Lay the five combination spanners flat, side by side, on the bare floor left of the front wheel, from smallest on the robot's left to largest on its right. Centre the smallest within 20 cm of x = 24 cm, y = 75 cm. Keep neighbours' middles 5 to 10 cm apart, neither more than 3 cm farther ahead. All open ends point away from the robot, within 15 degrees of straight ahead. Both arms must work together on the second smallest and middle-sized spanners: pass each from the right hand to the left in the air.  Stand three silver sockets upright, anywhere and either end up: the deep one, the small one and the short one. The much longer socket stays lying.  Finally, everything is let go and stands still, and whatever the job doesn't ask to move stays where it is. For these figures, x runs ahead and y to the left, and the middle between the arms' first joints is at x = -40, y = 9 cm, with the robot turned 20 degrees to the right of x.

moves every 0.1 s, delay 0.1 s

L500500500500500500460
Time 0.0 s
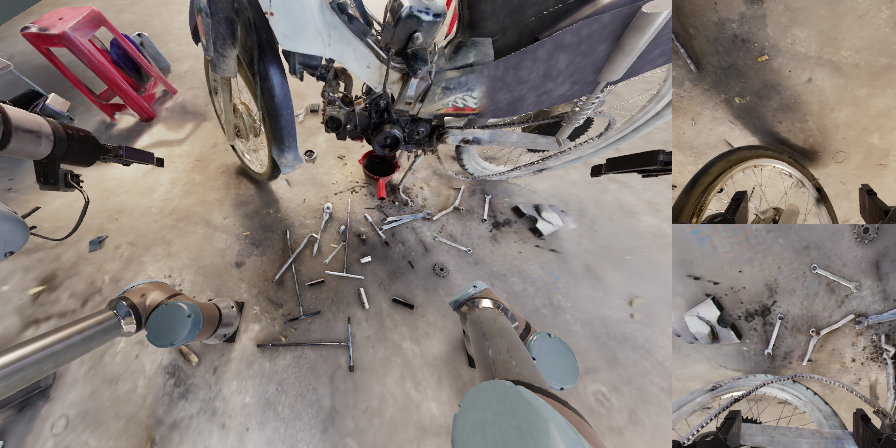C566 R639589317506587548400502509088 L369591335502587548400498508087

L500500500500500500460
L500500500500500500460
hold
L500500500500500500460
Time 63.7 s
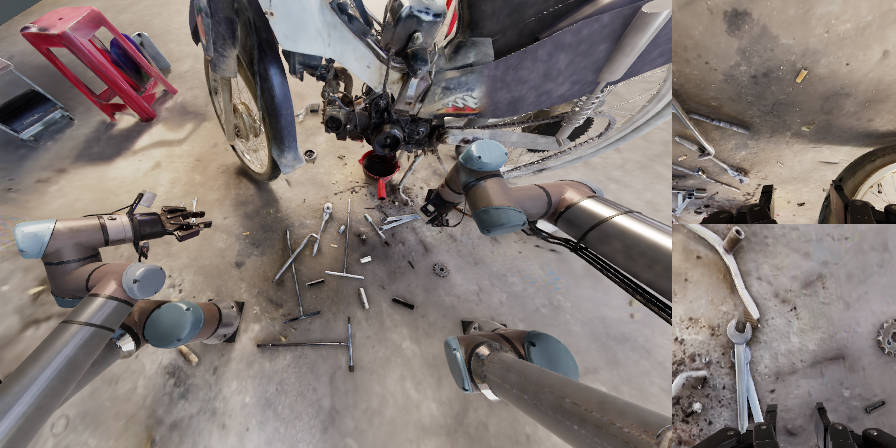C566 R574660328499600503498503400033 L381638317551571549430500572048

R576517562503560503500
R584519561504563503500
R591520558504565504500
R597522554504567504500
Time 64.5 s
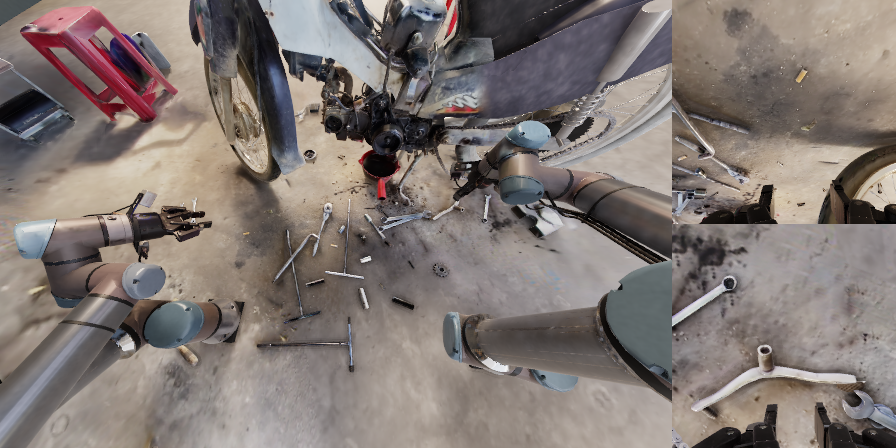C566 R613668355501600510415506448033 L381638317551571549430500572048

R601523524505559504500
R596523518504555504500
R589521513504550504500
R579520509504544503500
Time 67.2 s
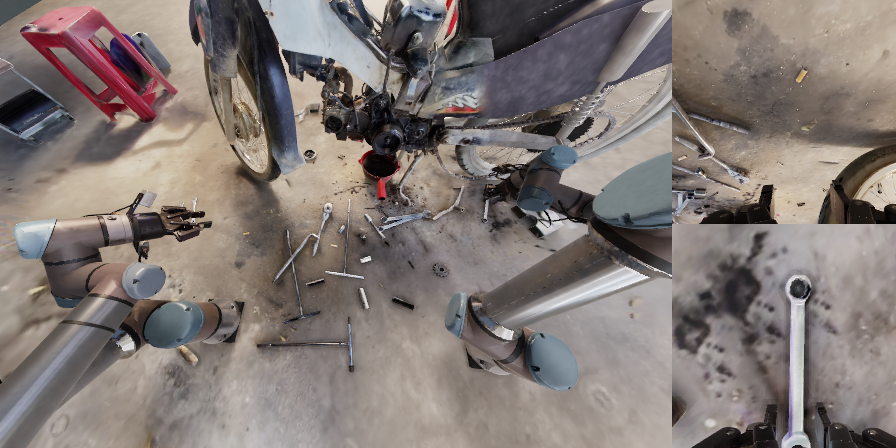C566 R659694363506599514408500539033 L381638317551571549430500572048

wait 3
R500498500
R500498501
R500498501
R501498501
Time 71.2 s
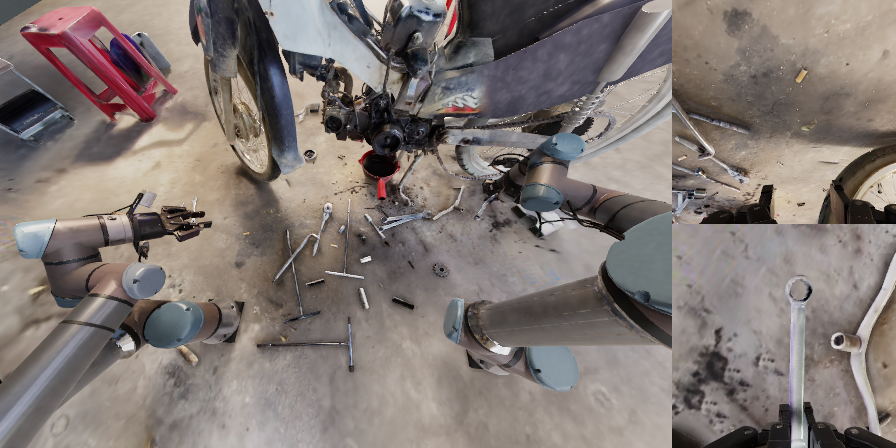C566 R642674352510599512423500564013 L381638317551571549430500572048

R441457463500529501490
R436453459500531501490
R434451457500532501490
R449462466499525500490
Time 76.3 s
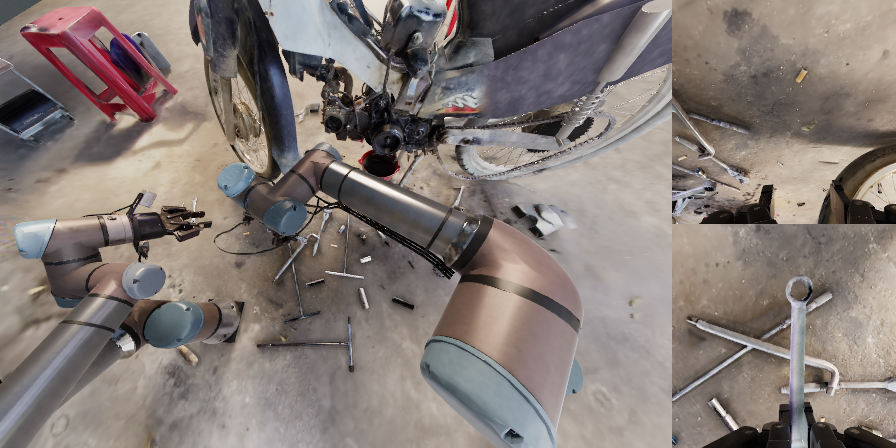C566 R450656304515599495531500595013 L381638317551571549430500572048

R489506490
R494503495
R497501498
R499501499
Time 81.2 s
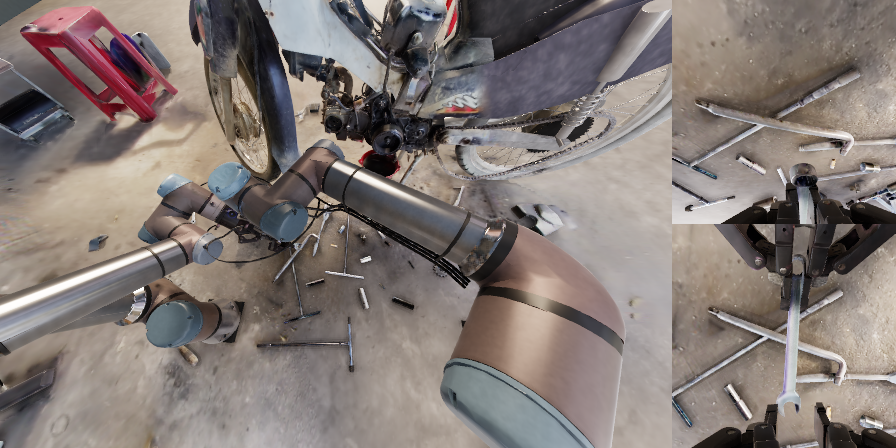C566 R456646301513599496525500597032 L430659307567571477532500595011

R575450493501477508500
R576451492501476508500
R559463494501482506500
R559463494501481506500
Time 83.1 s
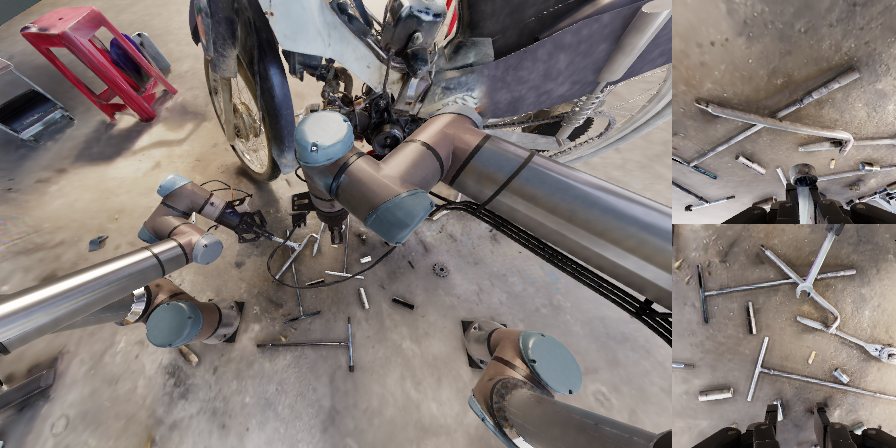C566 R491622298500600500487500599032 L430659308567571478531500595011

L457505535500470503490
L440504545501459504490
L424503551501450504490
L411500552501443502490
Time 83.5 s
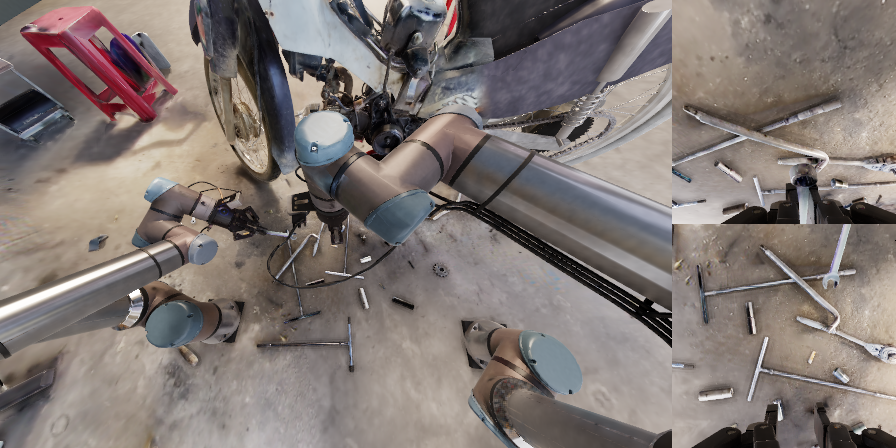C566 R491622298500600500487500599032 L421659315569572493510500599011

L402497549501439501490
L400494542501439498490
L404492533501443497490
L415492523502451496490
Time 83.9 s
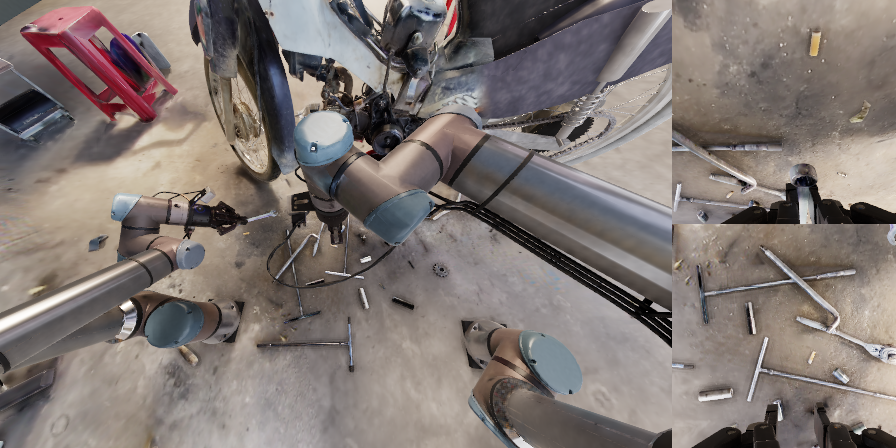C566 R491622298500600500487500599032 L399659327563573526463500593011

L435493515502463496490
L456495508501476497490
L474497504501486498490
L486498502500493499490
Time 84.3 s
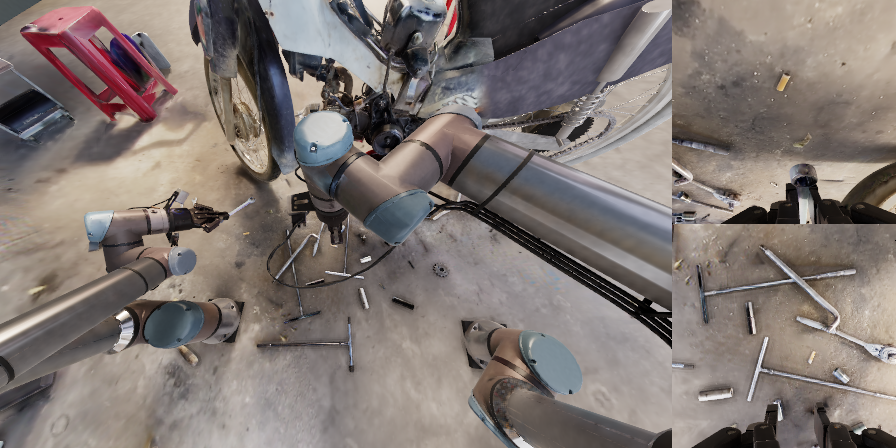C566 R491622298500600500487500599032 L382657331553571546434500575011

L493499501500497500490
L497500500
hold
hold
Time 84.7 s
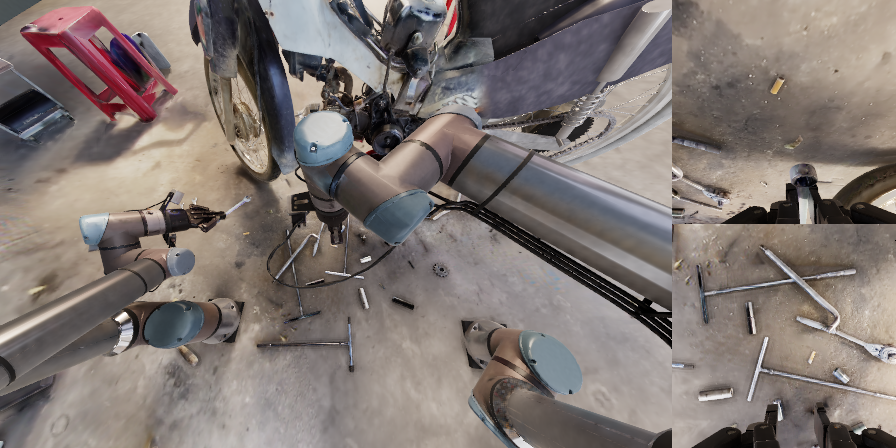C566 R491622298500600500487500599032 L380657331551571549431500572011

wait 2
L498503503500498500490
L492508510499494501490
L482517520498488502490
L469528531496480503490
L456539541495472504490
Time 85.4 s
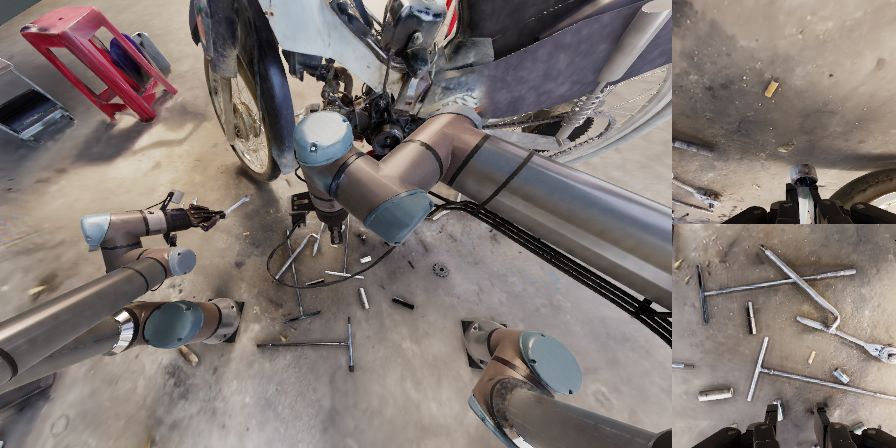C566 R491622298500600500487500599032 L377659333548572551427500569011

L443547548495465504490
L432554550496458504490
L424558549498454503490
L419559543500451502490
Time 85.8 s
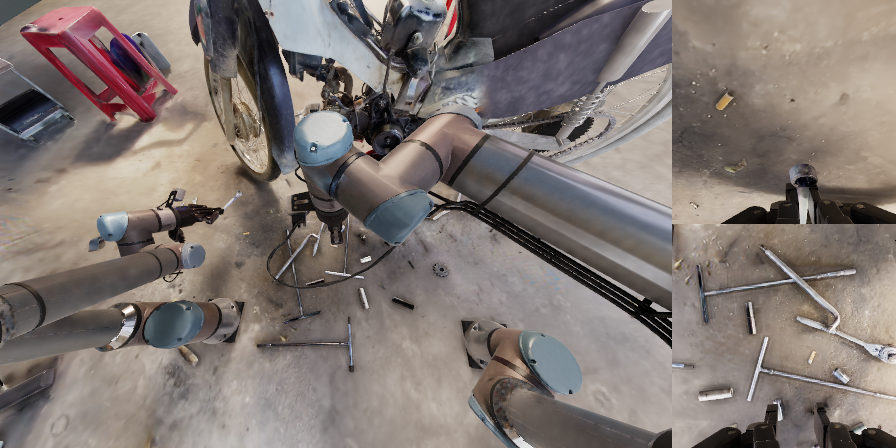C566 R491622298500600500487500599032 L365670343531575558412500547011

L416557536502450501490
L418554526504451500490
L423548517506454500490
L431541509507459499490
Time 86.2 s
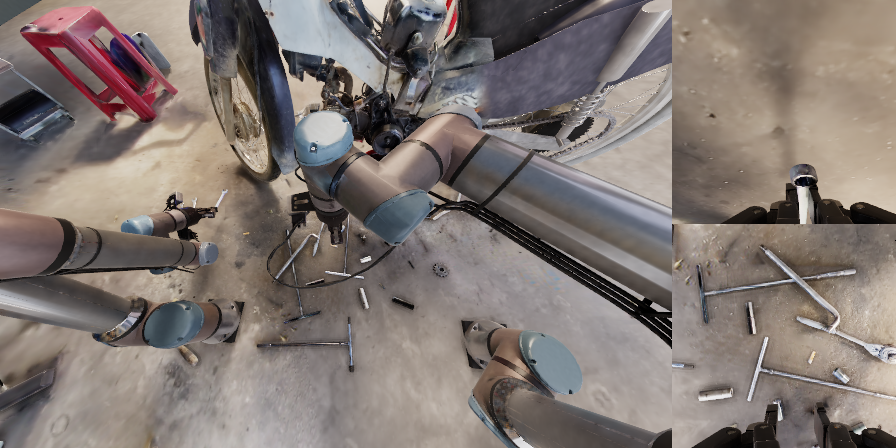C566 R491622298500600500487500599032 L345683352504576565400499507011

L443533503507466499490
L457524500506475499490
L472515499504484500490
L484509499503491500490
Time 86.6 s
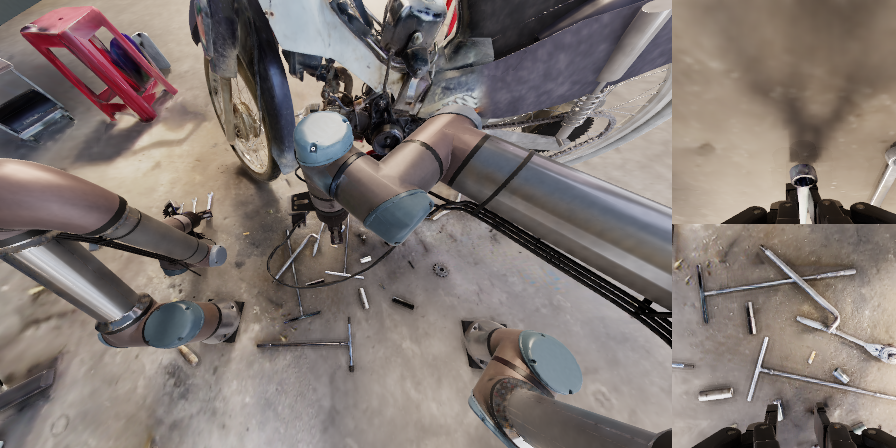C566 R491622298500600500487500599032 L331692353484572568403499478011

L492504500501495500490
L496502500
hold
hold
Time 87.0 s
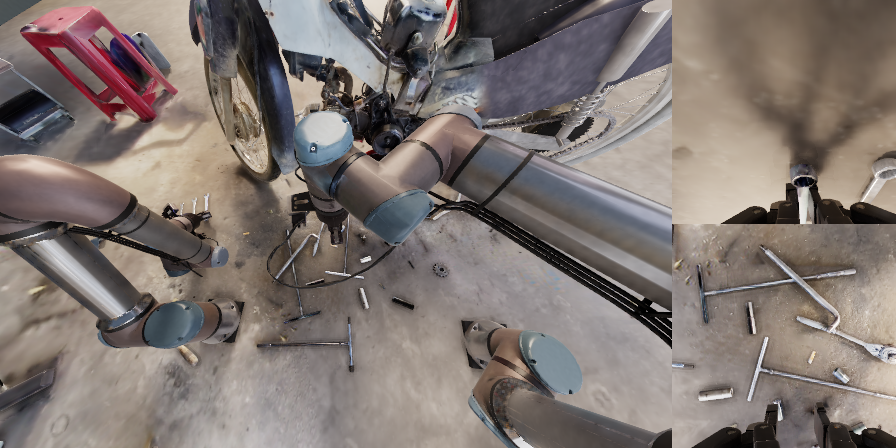C566 R491622298500600500487500599032 L328693353480571568404500472011

hold
hold
hold
L501500500500500500519
L501500500500500500519
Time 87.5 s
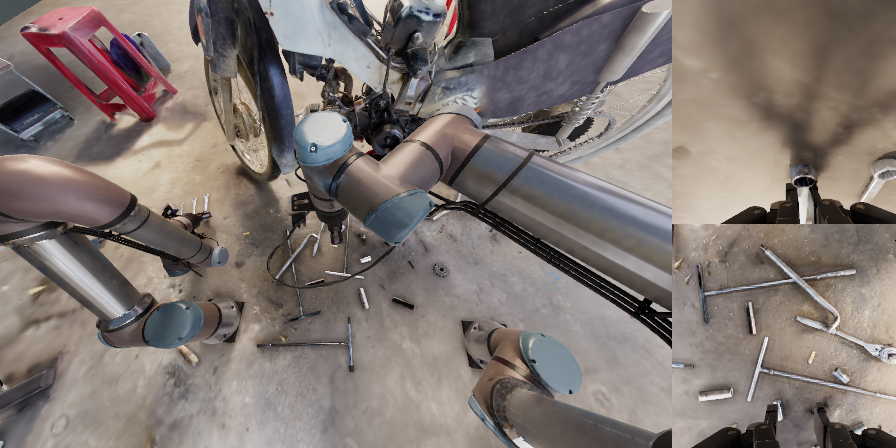C566 R491622298500600500487500599032 L327694353480571567404500471011

L501500500500500500519
L501499500500500500519
L504486498500502500513
L507473496500504500500
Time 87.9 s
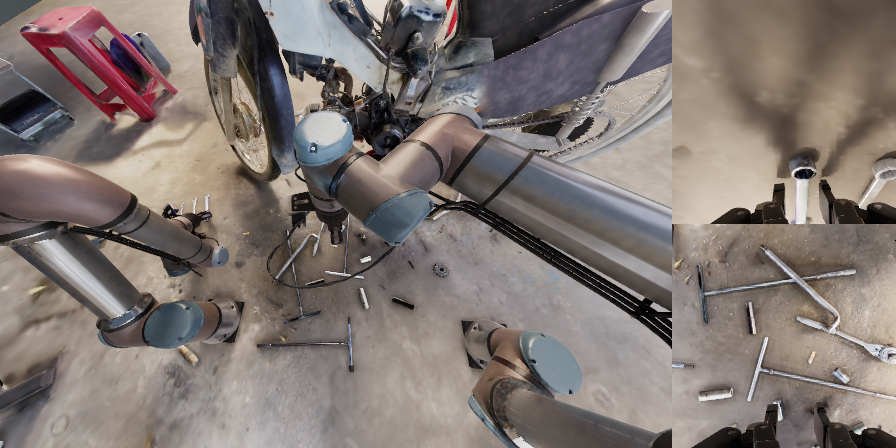C566 R491622298500600500487500599032 L328694353480571567404500471030

L524459488501511500500
L541450480501519500500
L556446472500525500507
L566445467500530500507
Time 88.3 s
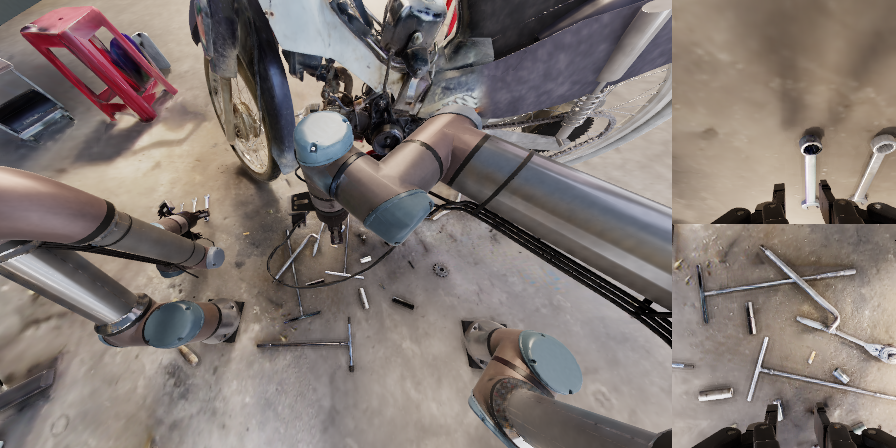C566 R491622298500600500487500599032 L334684350487571569402500481030

L553459473500524500510
L556459471500525500510
L558459470500526500500
L565454467500529500506
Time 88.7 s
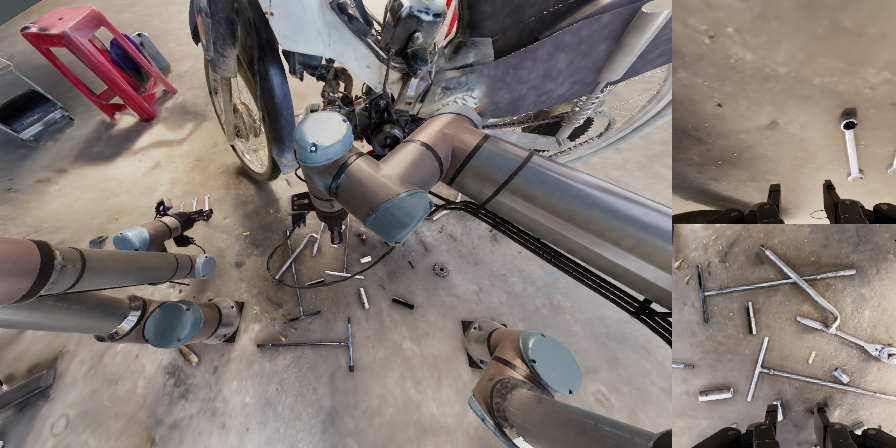C566 R491622298500600500487500599032 L347674345500571570400500501038

L570451464500532500500
L555462471500525500506
L556461470500526500506
L558459468500527500500
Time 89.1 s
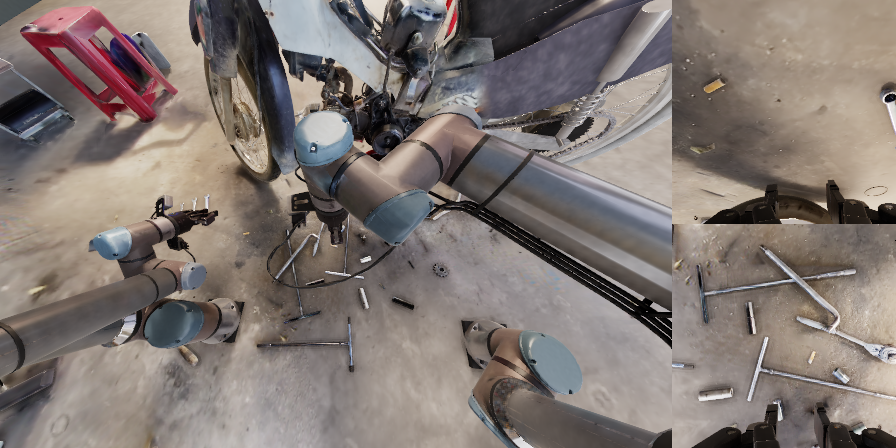C566 R491622298500600500487500599032 L362663338517571568403500524042

L564454466500529500506
L570449464501532500500
L555460471501525500506
L556459470501525499506
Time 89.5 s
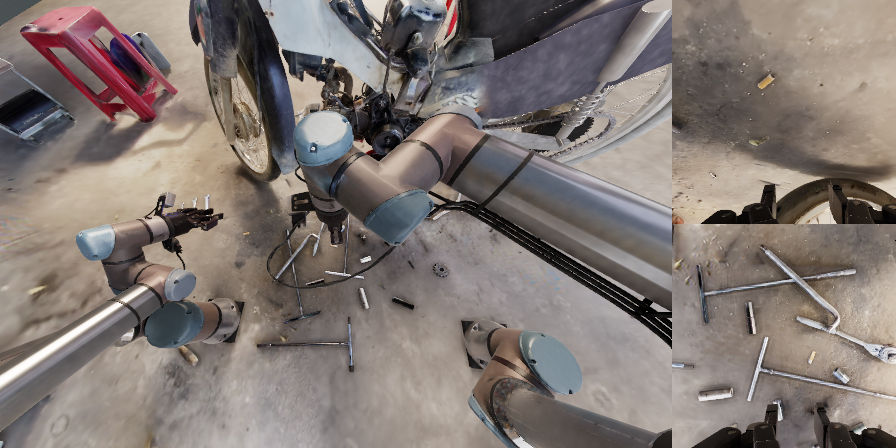C566 R491622298500600500487500599032 L377653330532571562411500546046

L558458469500526499500
L557458470500526499505
L555459470500525500500
L540469478500519500500
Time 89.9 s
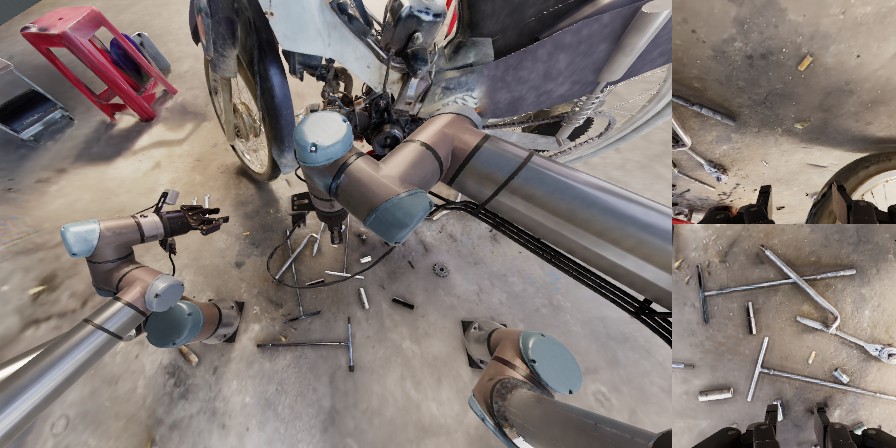C566 R491622298500600500487500599032 L391643324545571554423500564051

L526479485500512500500
L514488491500507500500
L507494495500504500500
L504496498
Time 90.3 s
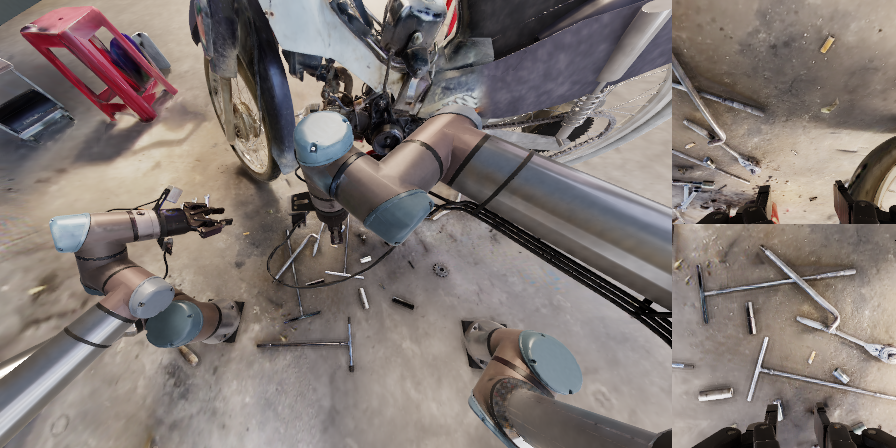C566 R491622298500600500487500599032 L399638320551571548431500573053

L502498499
L501498500
hold
hold
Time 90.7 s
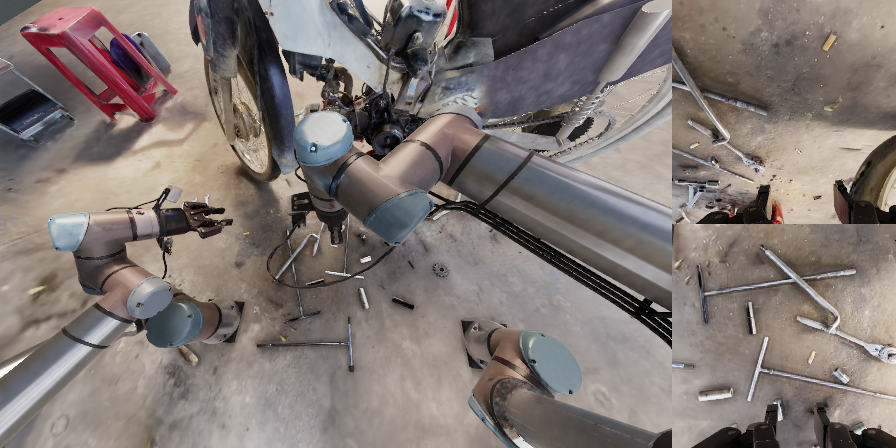C566 R491622298500600500487500599032 L400637319552571547433500574053

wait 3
R505505507
R518518526
R540537553
R568559580
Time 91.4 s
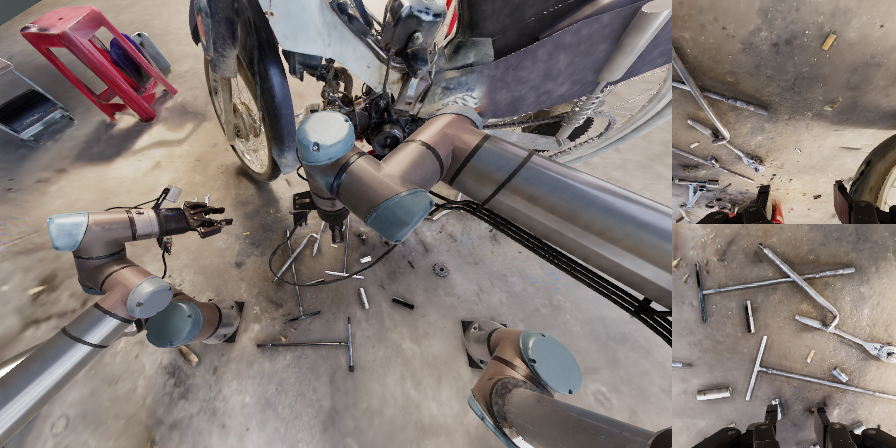C566 R493624301500600500487500599032 L399637319552571547433500574053

R561553570
R586569583
R568553561
R595567570
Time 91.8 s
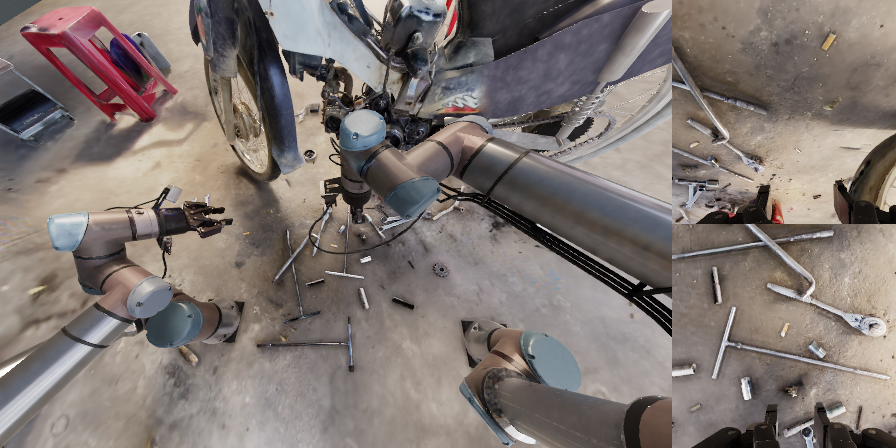C566 R508637319500600500487500599032 L399637320552571548432500574053

R575552552
R602567557
R580552541
R605564542
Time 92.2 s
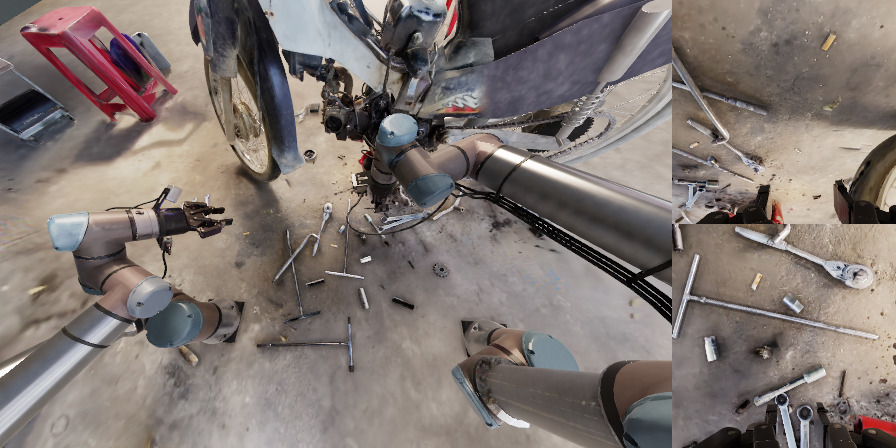C566 R528650334500600500487500599032 L399637320552571548432500574053

R620570536
R600558527
R604559519
R594552510
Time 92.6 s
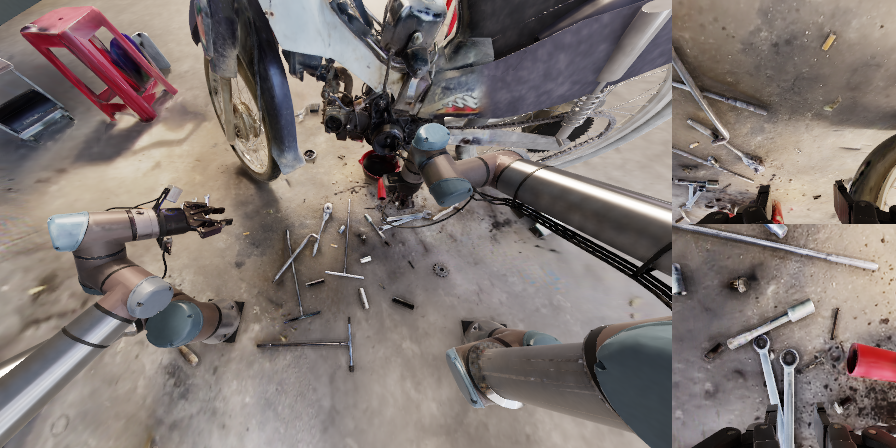C566 R552665344500600500487500599032 L399637319552571547432500574053

R578543505
R556531502
R534519500
R518511500
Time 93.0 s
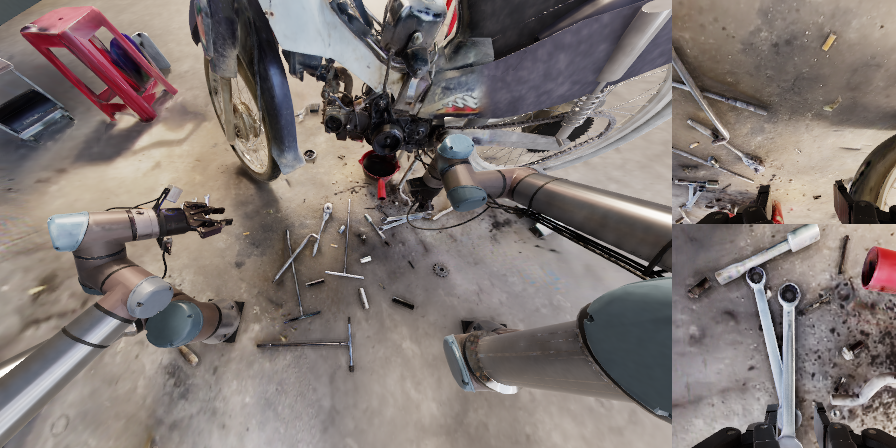C566 R573676346500600500487500599032 L399637319552571547432500574053

R509506499
R504504500
R502503499
R501502500
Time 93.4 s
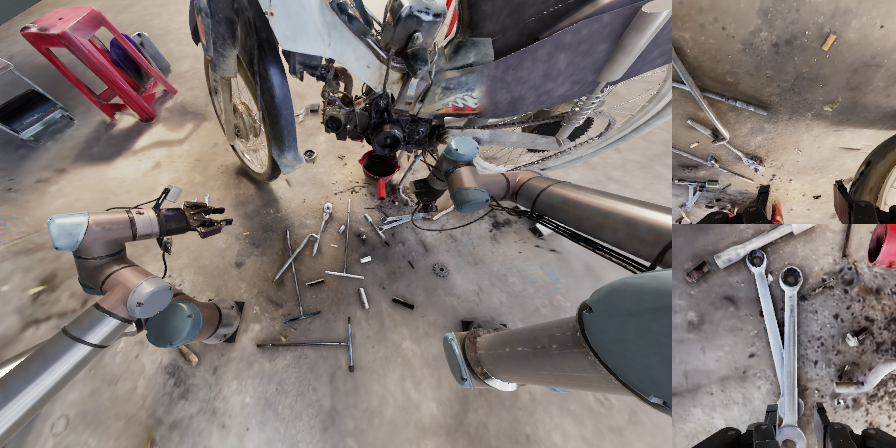C566 R575677346500600500487500599032 L399637319552571547432500574053

hold
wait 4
R494516500
R485547498
R480562496
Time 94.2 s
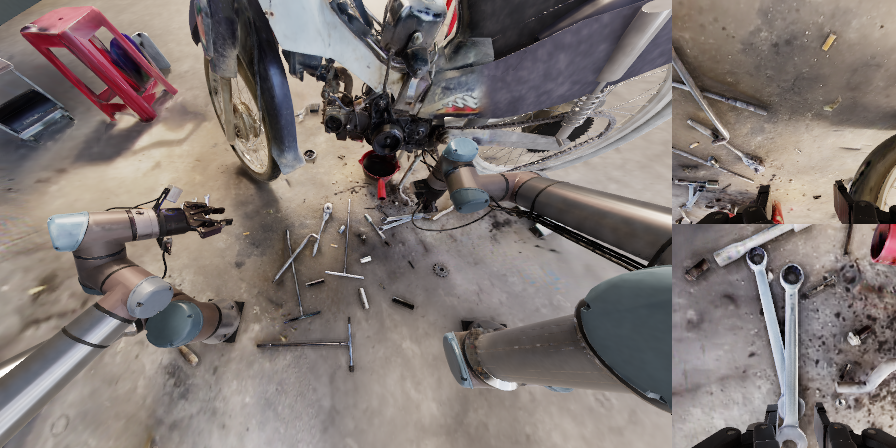C566 R575679346500600500487500599032 L399637319552571547432500574053

R482556495
R487540495
R492523496
R496512497
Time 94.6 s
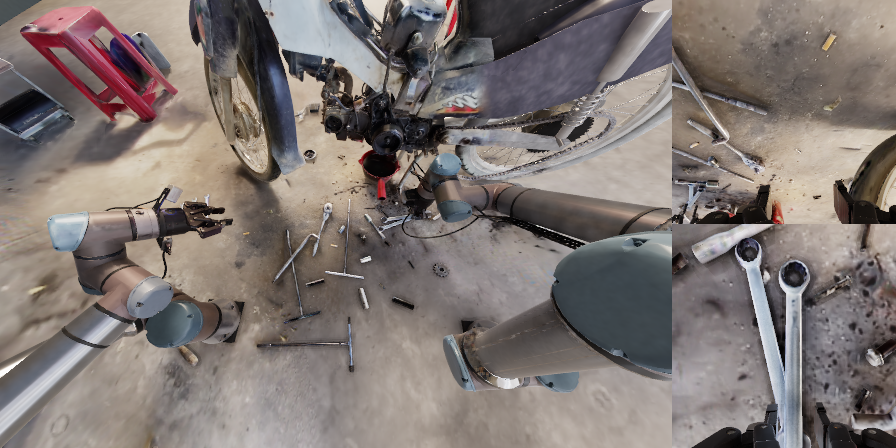C566 R571691346500600500487500599032 L399637319552571547432500574053

R498505498
R499502499
hold
hold
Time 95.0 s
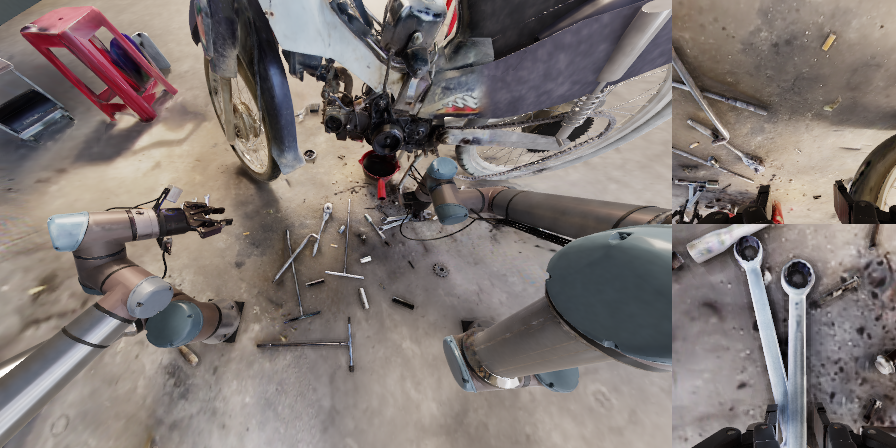C566 R570694345500600500487500599032 L399637319552571547432500574053

R501498500
R501498501
R501498501
R501498501
R501498501
R501498501
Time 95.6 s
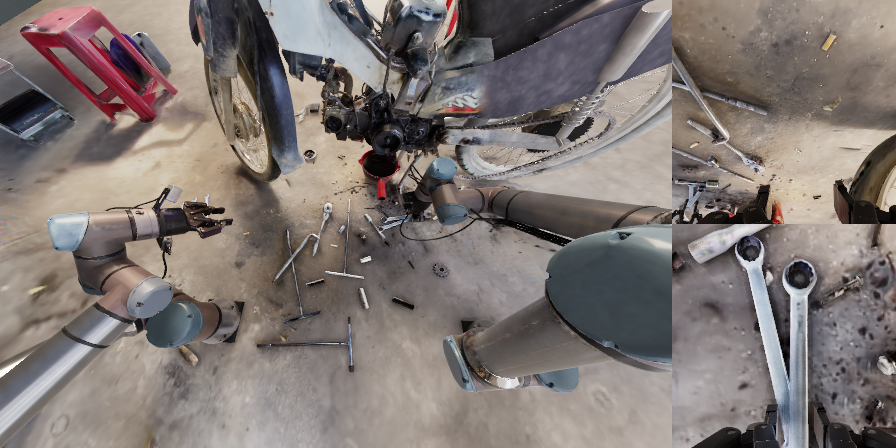C566 R570694345500600500487500599032 L399637319552571547432500574053

hold
hold
hold
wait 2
R499501500500500500468
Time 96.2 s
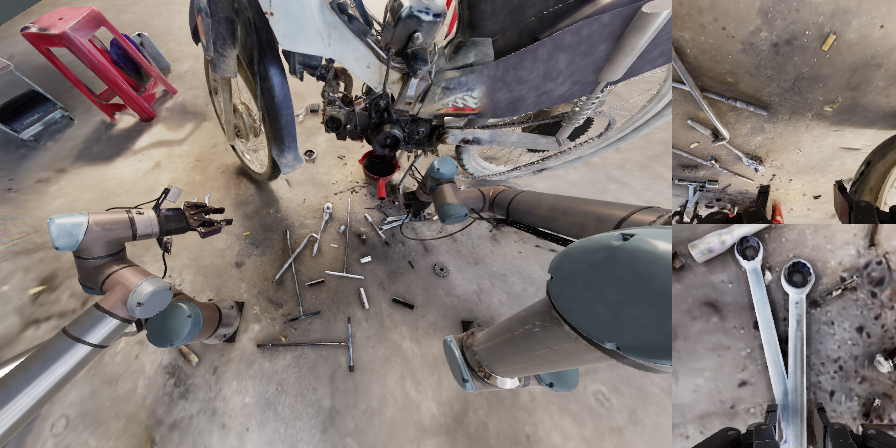C566 R570693345500600500487500599032 L399637319552571547432500574053

R499501500500500500468
R500501500500500500468
hold
R500501500499500500477
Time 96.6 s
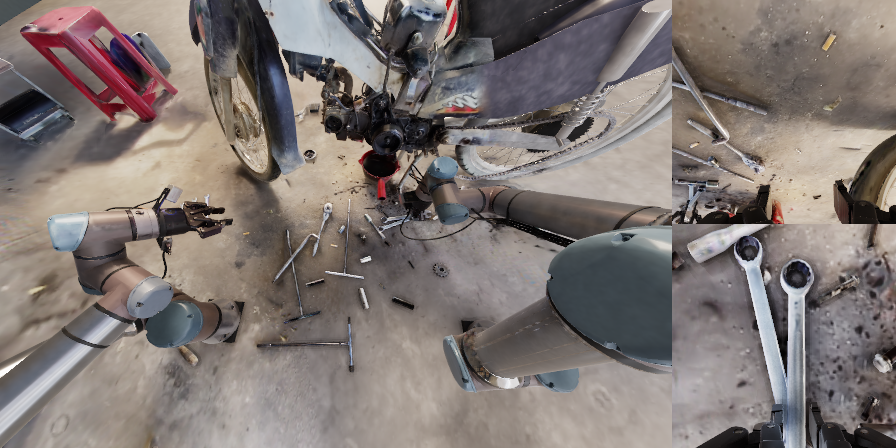C566 R570693345500600500487500599020 L399637319552571547432500574053

R500501500499500500485
R497487499499501500485
R494473498500502500485
R477459492500510500490
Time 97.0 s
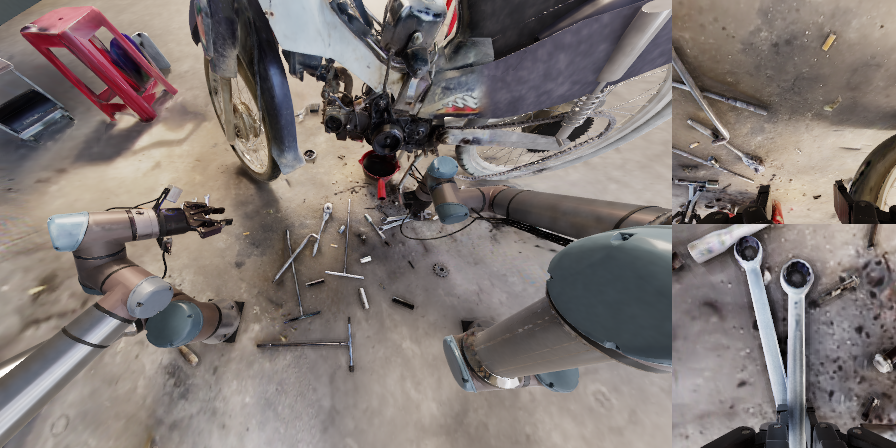C566 R570693345500600499487500599016 L399637319552571547432500574053

R461447488501517500490
R446443483500524500490
R435443479500528500490
R448456483500523500490
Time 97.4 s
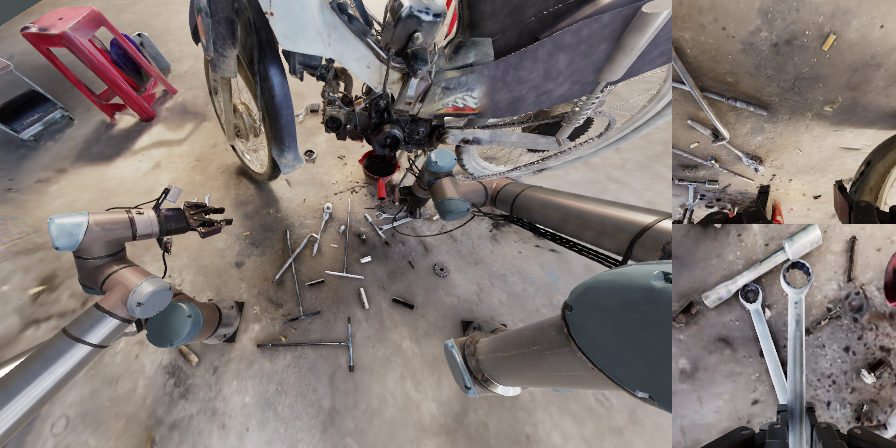C566 R562682342500600499499501600016 L399637319552571547432500574053

R452462484500521500490
R456466485501519500490
R468475489501514500490
R478482493501510500490
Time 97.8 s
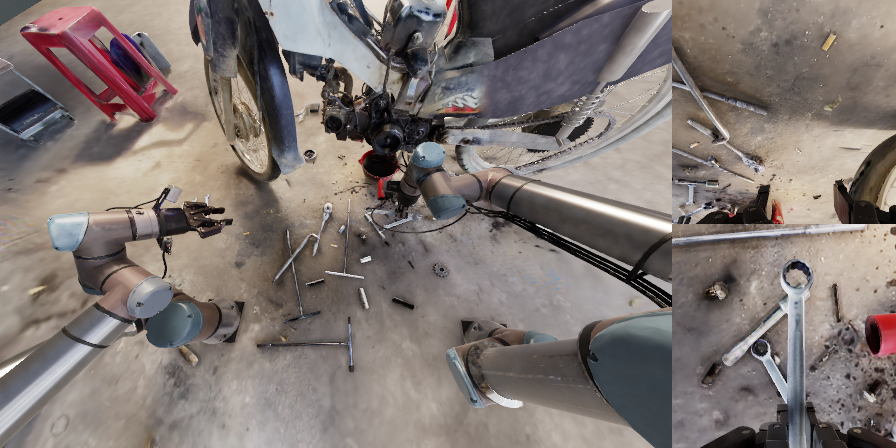C566 R550673338500600499518501598016 L399637319552571547432500574053

R487488496501506500490
R494493499
R497495500
R499497500
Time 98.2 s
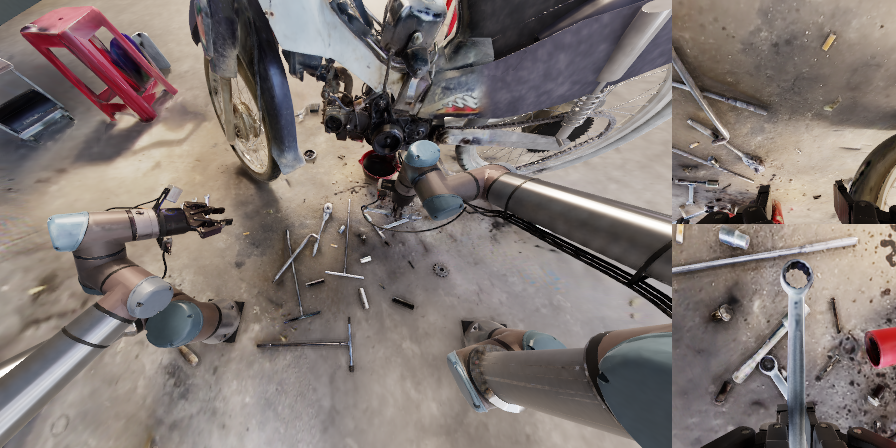C566 R545670336500600500525500597016 L399637319552571547432500574053

R499497500
hold
hold
hold
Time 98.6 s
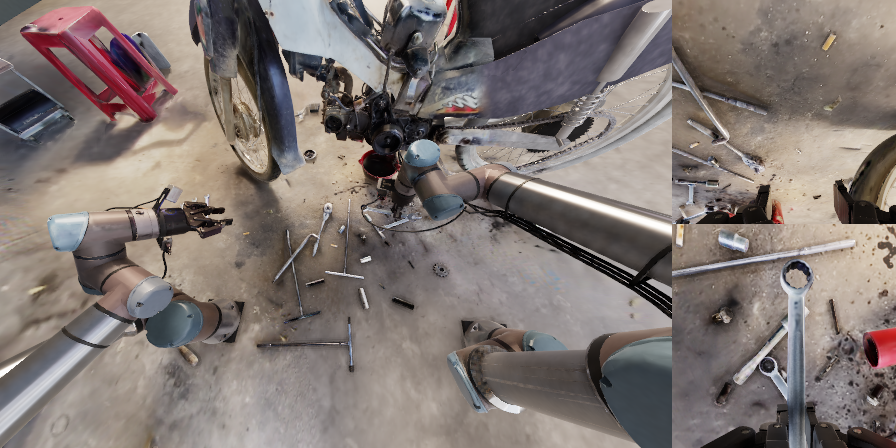C566 R545669336500600500525500597016 L399637319552571547432500574053

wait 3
R493500501
R473496504
R441490506499501500490
R404486504499502499490
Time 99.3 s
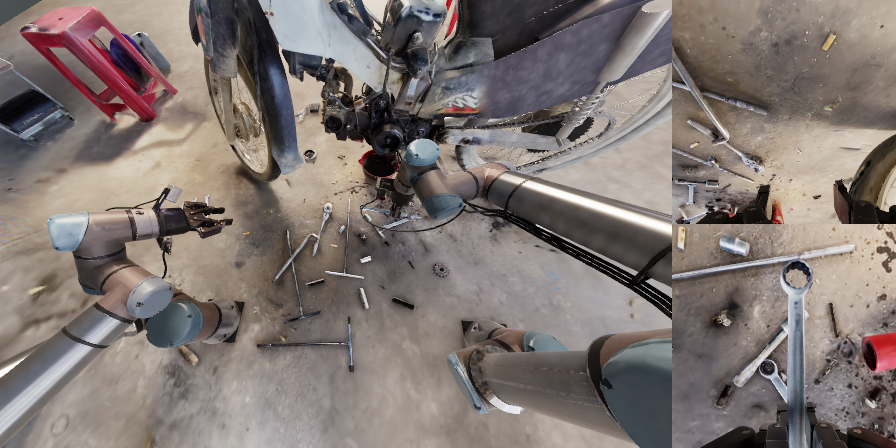C566 R543668337500600501525500597016 L399637319552571547432500574053

R367481496499503499490
R386485494
R364483479500503500490
R399489480
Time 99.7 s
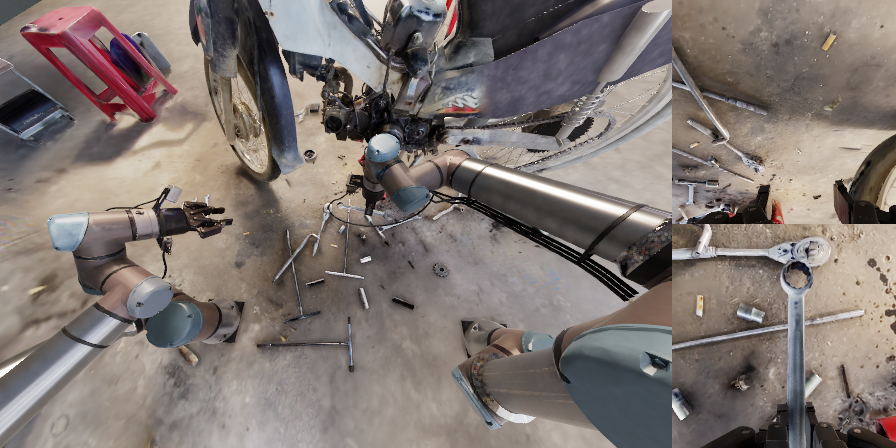C566 R514664336500600500527500596016 L399637319552571547432500574053

R376488464500503500490
R358488446500503500490
R383491452
R373491436499503500490
